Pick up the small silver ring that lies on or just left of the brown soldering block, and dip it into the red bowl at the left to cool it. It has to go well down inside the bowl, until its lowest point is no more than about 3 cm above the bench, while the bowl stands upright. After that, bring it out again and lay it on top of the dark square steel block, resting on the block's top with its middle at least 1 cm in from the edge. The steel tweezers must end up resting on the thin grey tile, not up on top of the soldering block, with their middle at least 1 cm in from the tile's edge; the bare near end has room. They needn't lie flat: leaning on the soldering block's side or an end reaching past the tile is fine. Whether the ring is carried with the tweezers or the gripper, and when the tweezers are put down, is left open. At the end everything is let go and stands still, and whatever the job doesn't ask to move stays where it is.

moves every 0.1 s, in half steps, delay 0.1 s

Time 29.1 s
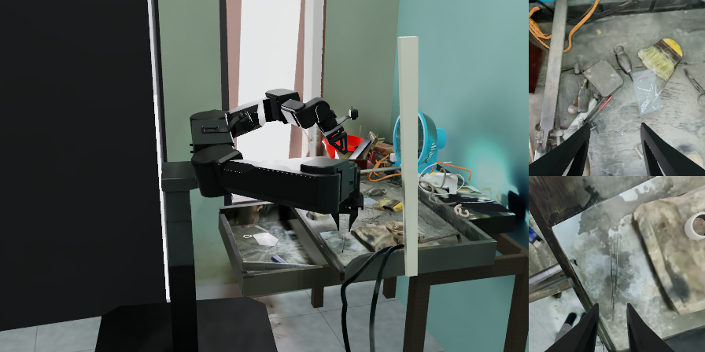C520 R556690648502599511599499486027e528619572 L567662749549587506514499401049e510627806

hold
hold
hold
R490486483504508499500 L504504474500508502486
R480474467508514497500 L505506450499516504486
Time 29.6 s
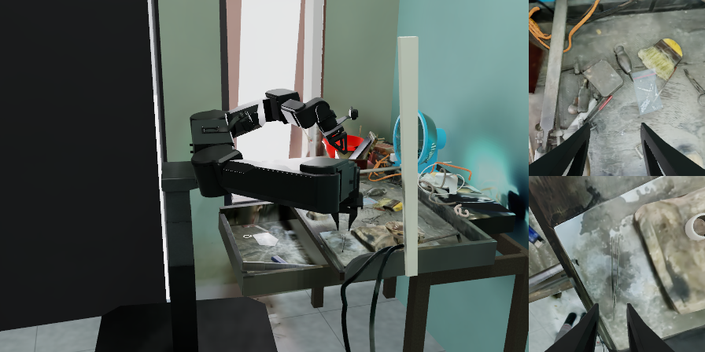C520 R555689648502599512599500485027e526619571 L567662748549587506514499401046e511627805

R472464452513520496500 L506508424499524506493
R468462451515520496500 L508514416499526508500e542494459
R468462453513518496500 L508516424497522508500e538490461
R470462455513518496500 L512506431499522504500
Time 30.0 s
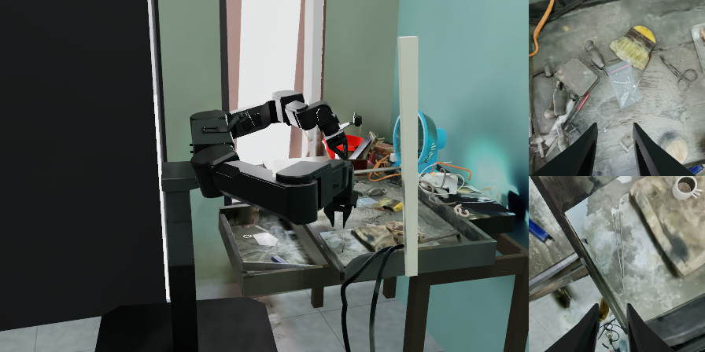C520 R550682639506598520596499472027e512620560 L567665735546589498498499400034e517627800

R470462455513520494500 L512500427499522504500
R472464454513520494500 L513500423497520504500
R476472466511514495500 L511506423497522506500e535488454
R483478475506510497500 L511512423497522508500e532486456
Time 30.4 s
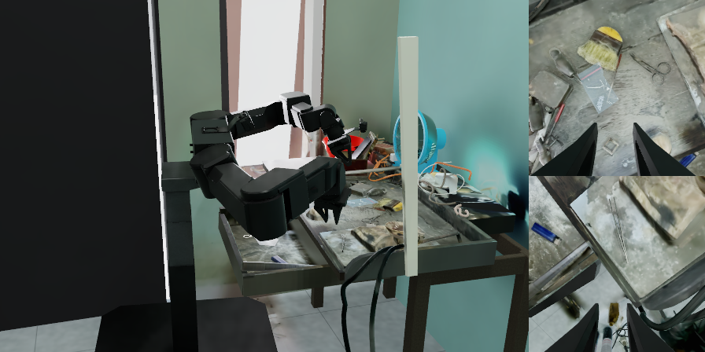C520 R544675629513595527591500458027e494624551 L569666720542590490481498402034e524626792

R485482480506508497500 L513504431499520504500
R493490489504506497500 L514496427499520504500
R499498496 L512500425497520504500
L510504425497522506500e527486449
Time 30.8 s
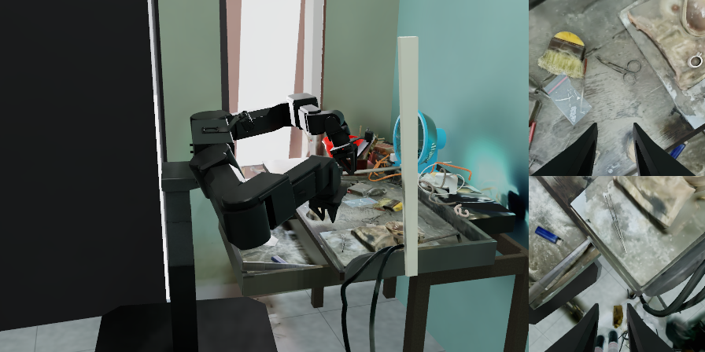C520 R542672625516594530588500453027e486627548 L570668706536592483465496406034e530626784

L510508425497522508500e525484449
L517504432502518502500
L516498427500518502500
L512502425497520506500
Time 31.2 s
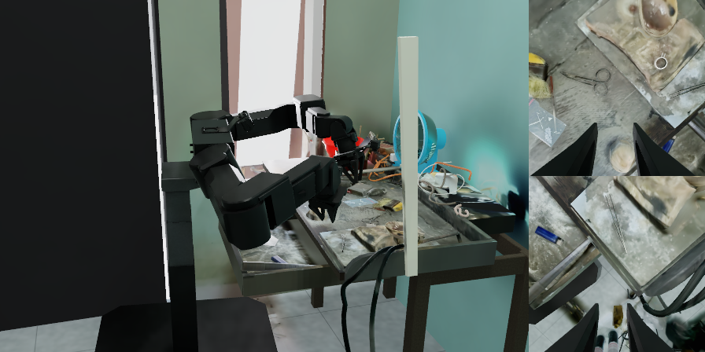C520 R542672625516594530588500453027e486627548 L571670691529593476450493414034e535625774

L512508427497520506500
L514510427499520506500e520492442
L510526437499514508500e517500446
L518534456501506504500
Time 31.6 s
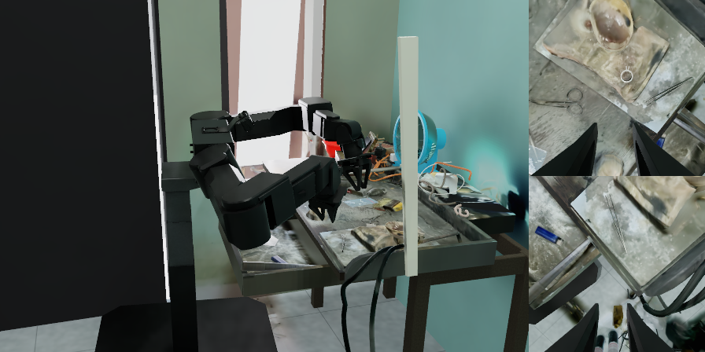C520 R542672625516594530588500453027e486627548 L572671677521593470437490423034e539625764

L515530466500506502500
L508532471
L505530474499504504500
L505526480
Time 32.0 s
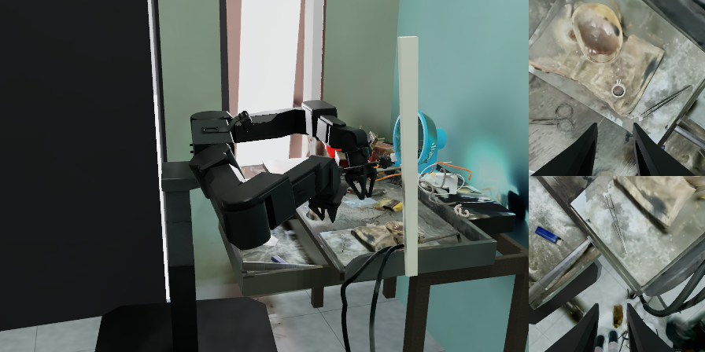C520 R542672625516594530588500453027e486627548 L574675670519593469434489426034e541627758

L508526489e504504484
L503526490e504502484
Re502488502 L501522492
Re502488502 L504514488
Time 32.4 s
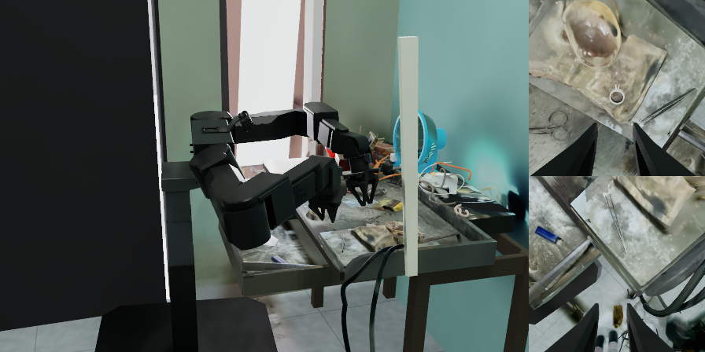C520 R542672625516594530588500453027e486627548 L575679669518593469433488426034e542628757

L502520488
L501520490
L499516492
L501510494
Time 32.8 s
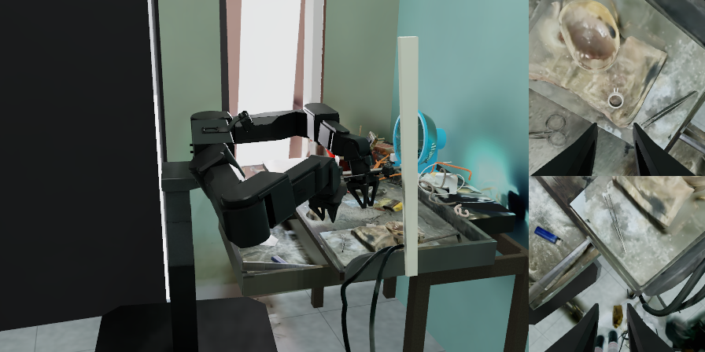C520 R542672625517594530588499453027e486626548 L575680668518593469433488426034e542628755

L501508494
L501508494
L499508496
L498504498
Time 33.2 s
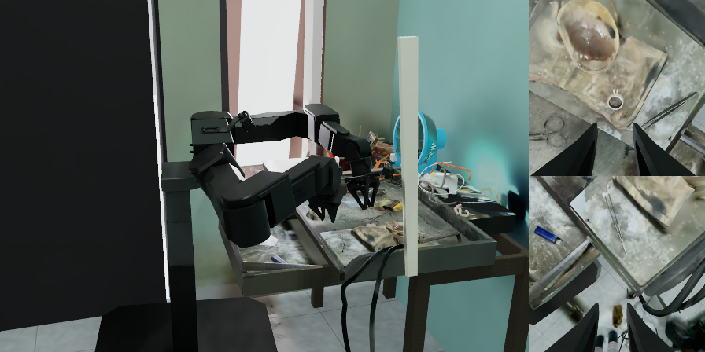C520 R542672625517594530588499453027e486626548 L576681667518593469433488426034e542629755

L500502498
hold
hold
hold
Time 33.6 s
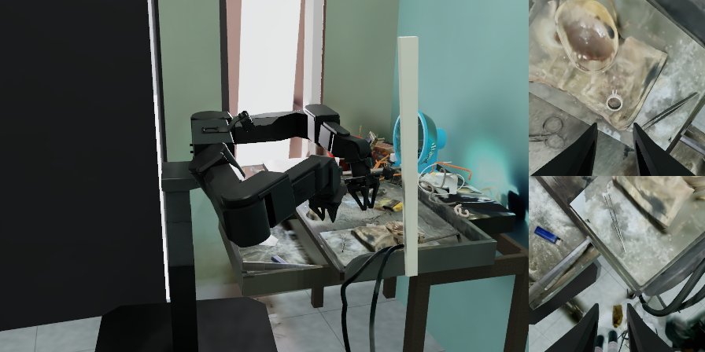C520 R542672625517594530588499453027e486626548 L576682667518593469433488426034e543629754

hold
L503510496504500503500
L505520495505500507500
L508532489505500509500
L510538489505498511500
L509540491505498509500
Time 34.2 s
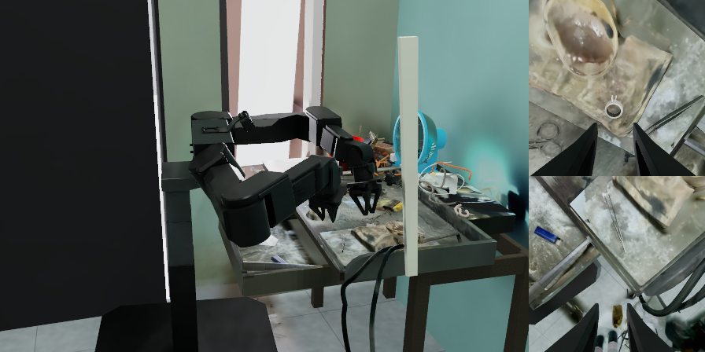C520 R542672625517594530588499453027e486626548 L577686665514595472433488427034e543631751

L508536489
L505528493
L503520496
L502510498
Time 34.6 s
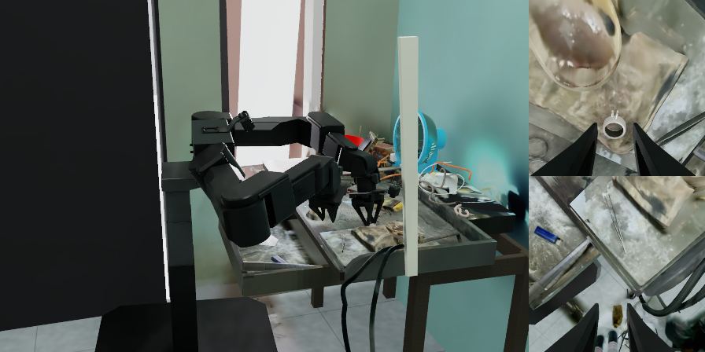C520 R542672625517594530588499453027e486626548 L578693664511596473434487426034e544634748

L500506498
L500502498500500500479
L498500498500500500479
L500500500500500500490
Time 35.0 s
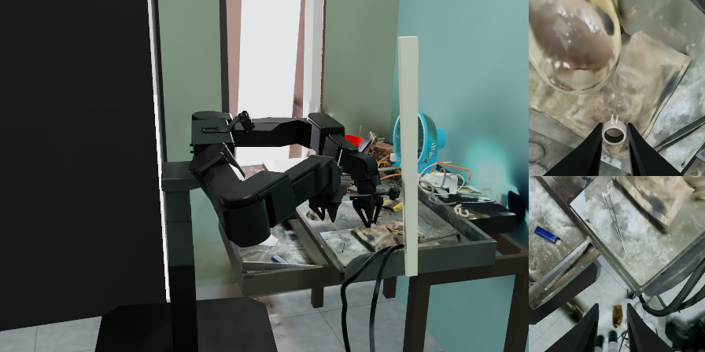C520 R542672625517594530588499453027e486626548 L578694663511596473434487426022e544635747

L502500502500500500493
L502500502500500500493
L502500502500500500493
L499478510
L496454516
L495438520
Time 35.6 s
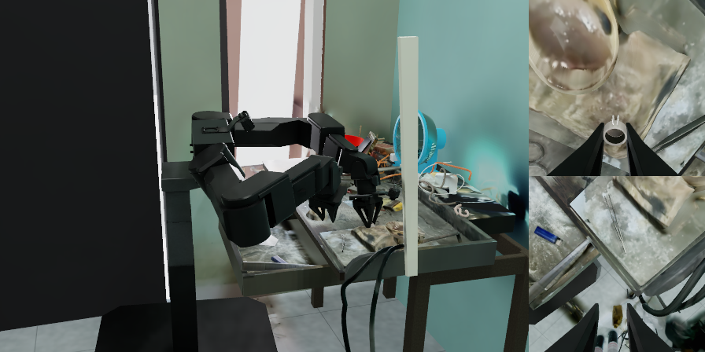C520 R542672625517594530588499453027e486626548 L577694663510596474434487426021e544635747

L499424524
L501446520
L500470514
L497484508
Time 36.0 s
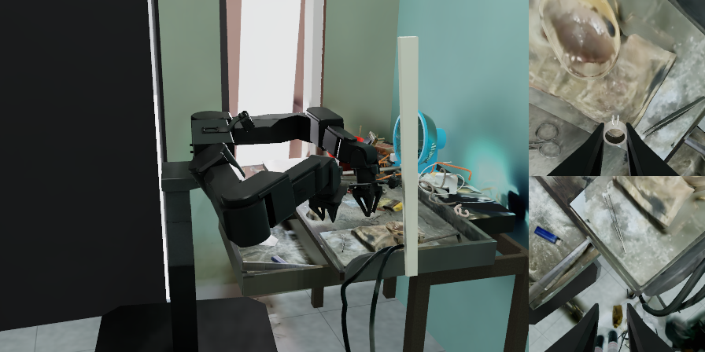C520 R542672625517594530588499453027e486626548 L577686665511596474434487426021e544631750

L499484508
L499484508
L499484508
L501484508
L501488506
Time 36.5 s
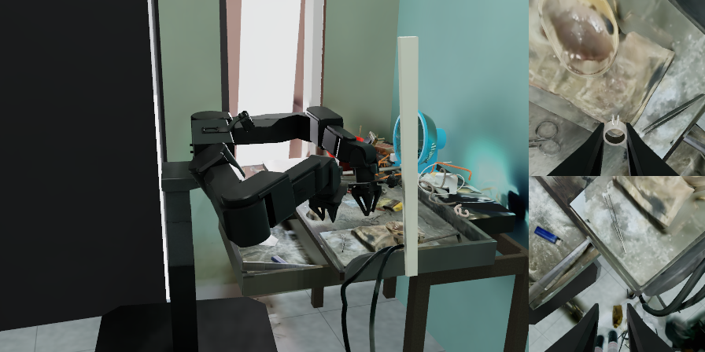C520 R542672625517594530588499453027e486626548 L577685666511596473434487426021e543630750

L500494502
hold
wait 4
L497496524500496500490
L494490546500492500490
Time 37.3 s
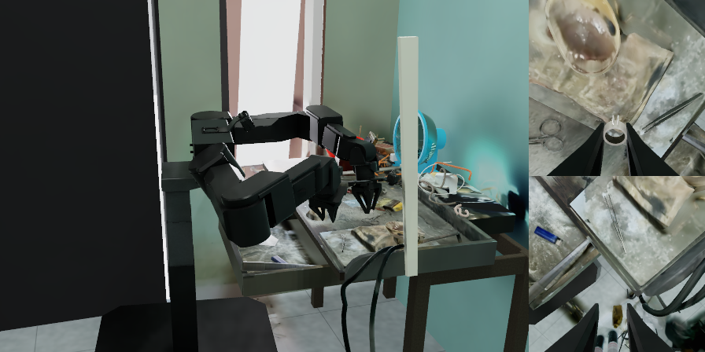C520 R542672625517594530588499453027e486626548 L577684667511596473434487426021e543629752

L493486566502490498490
L491484569502490498490
L486486563502492498504
L485488565502492500500
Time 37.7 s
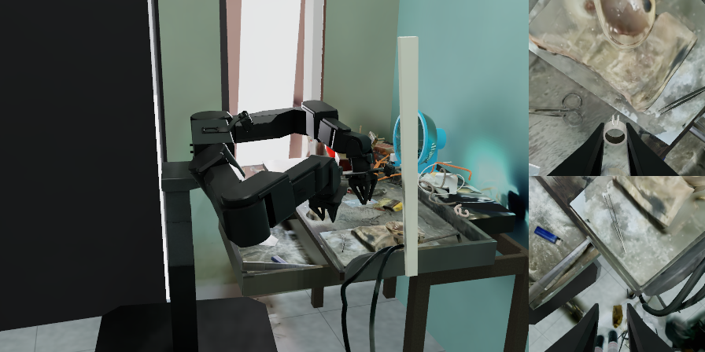C520 R542672625517594530588499453027e486626548 L576681680514596475440488421021e540627762

L485488567502492500490
L491488567502490498490
L491488567502490498490
L489488567502492498490
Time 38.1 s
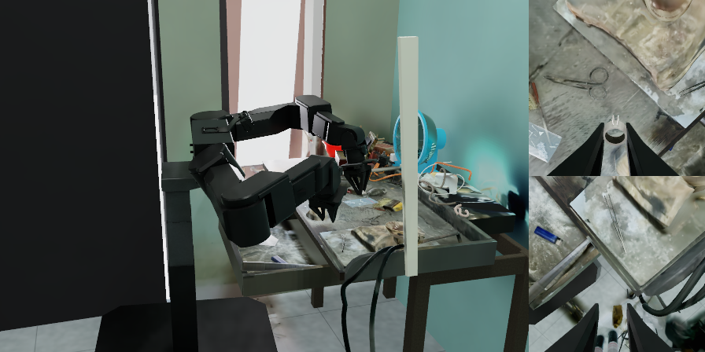C520 R542672625517594530588499453027e486626548 L574679694516596478447490416021e535625774

L489488567502492500504e465476552
L491490569502490500500e463476550
L496492574504490497490
L494498572502490498490
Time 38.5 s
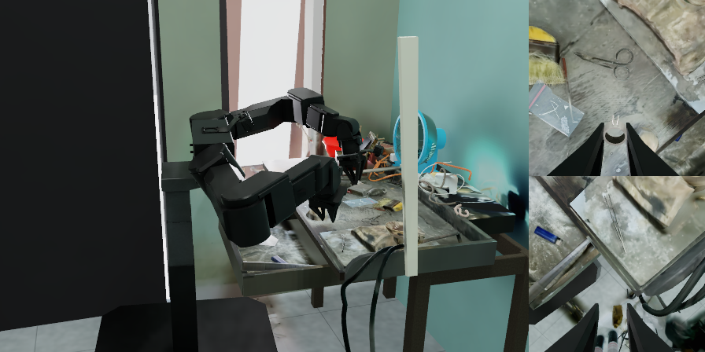C520 R542672625517594530588499453027e486626548 L572676707518596480452490413021e528621784

L494498572502488500490
L496496572504488501490
L497496570504490499504
L499496570504490499500
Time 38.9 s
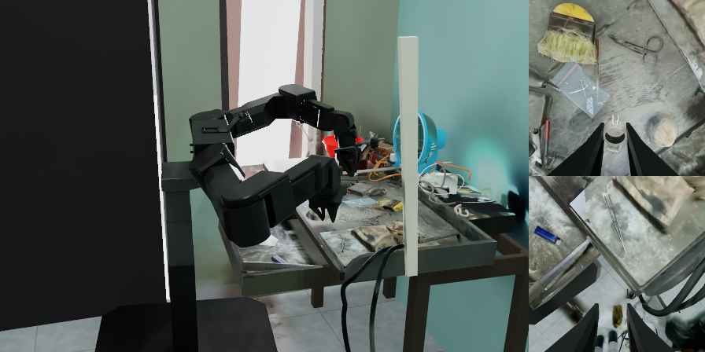C520 R542672625517594530588499453027e486626548 L571674722519596482460491409021e520620794

L498498574504490499490e457484537
L500498573502488498490e457482535
L498498574504488501490
L500500573504488501504
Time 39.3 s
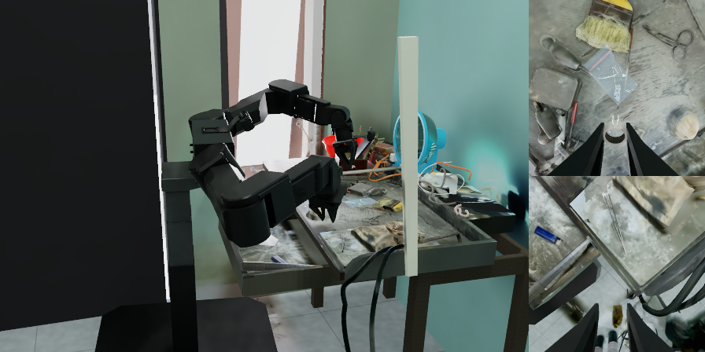C520 R542672625517594530588499453027e486626548 L571673736521597485467493406021e512618802

L502500573504488501500
L508498578502488498490
L510500580502486498490
L513500584504482499490
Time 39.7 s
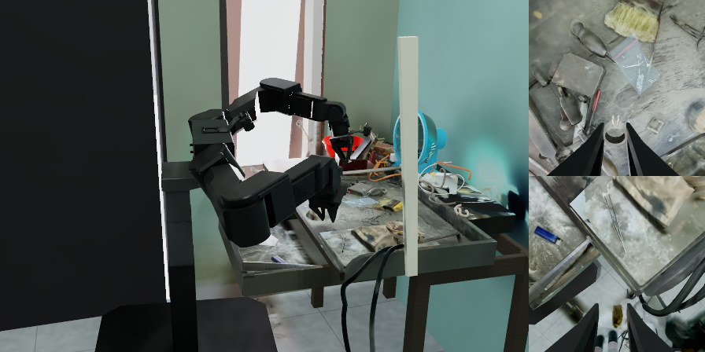C520 R542672625517594530588499453027e486626548 L570672749522597487471494404021e504618808

L513500584504484499504
L513498582502486498500e465488518
L513500586502482498490e466488516
L513498586504482501490
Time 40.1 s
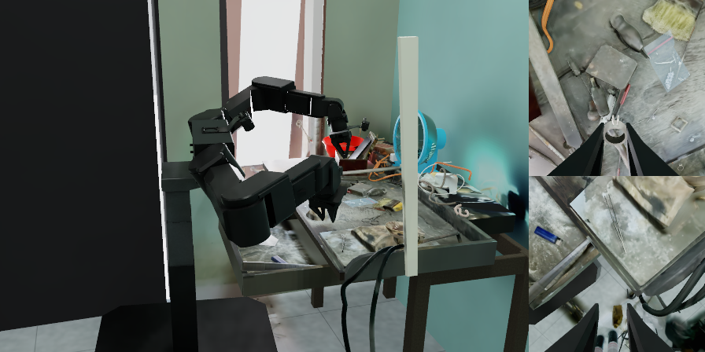C520 R542672625517594530588499453027e486626548 L571672763523597490479495402021e496617812

L511502584504484501490
L513502586504484499504
L510500588502484498500
L510500590502482500490
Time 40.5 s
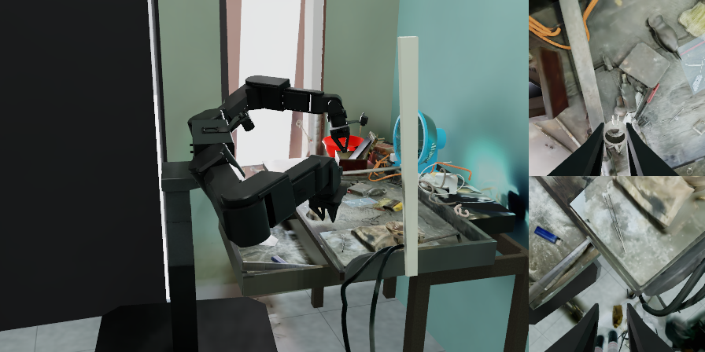C520 R542672625517594530588499453027e486626548 L572671777524597493486496401021e491617815

L510500588504482501490
L512498588504484499504
L510500588504484499500
L508500590504482499490e488492502
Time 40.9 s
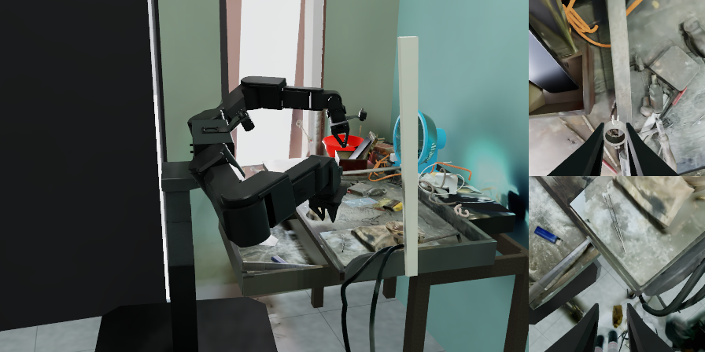C520 R542672625517594530588499453027e486626548 L573671791525597496494498400021e487618817

L508502590504484501490e490490501
L510500590502486500490
L512502590502486500504
L508504594502488500500
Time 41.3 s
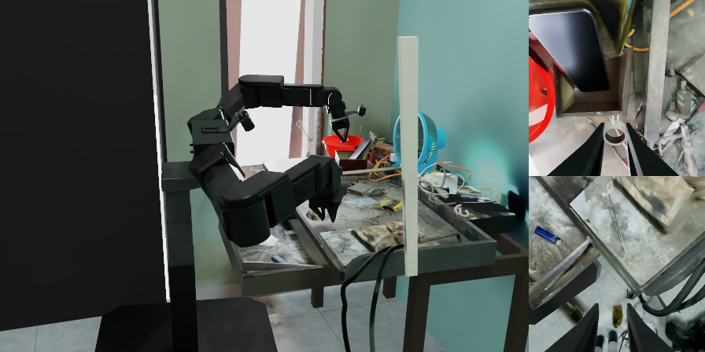C520 R542672625517594530588499453027e486626548 L575670805526597499500499400021e485617818

L508506594502492502490
L508510594502490502490
L509512596502490502490
L510520590501494504504
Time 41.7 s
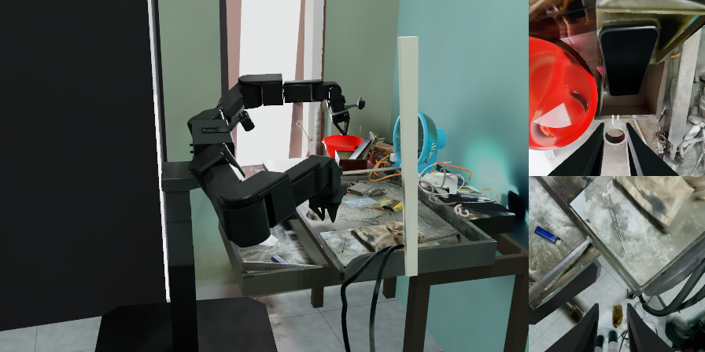C520 R542672625517594530588499453027e486626548 L577668820528596499501499400021e485617818

L510522588501492506500
L516526579503492504490
L520530573501494504490
L517536569501496506504
